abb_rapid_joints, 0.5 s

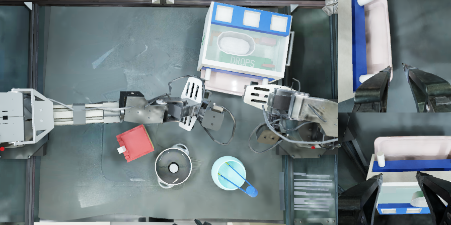R joints -12 -28 43 -16 75 -87, 103 -279 163, 26 -5 -96, 16 99 0, 49. L joints 5 30 -3 27 21 3, 88 -140 101, 21 -68 -71, -89 17 -43, 16. Camera 1 -1 861, 6 -3 -100, 0 -100 3
T_ROB_R: MoveAbsJ [-12.4,-28.0,42.7,-15.5,74.5,-87.3], vmax, fine, tool0;
T_ROB_R: g_MoveTo 49.5;
T_ROB_L: MoveAbsJ [4.7,29.8,-3.5,26.9,21.0,2.8], vmax, fine, tool0;
T_ROB_L: g_MoveTo 15.6;

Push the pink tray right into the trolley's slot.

T_ROB_R: MoveAbsJ [-5.3,-15.2,45.9,-17.3,61.5,-76.3], vmax, fine, tool0;
T_ROB_R: g_MoveTo 50.2;
T_ROB_L: MoveAbsJ [4.9,14.7,16.7,34.2,16.1,-4.3], vmax, fine, tool0;
T_ROB_L: g_MoveTo 16.0;
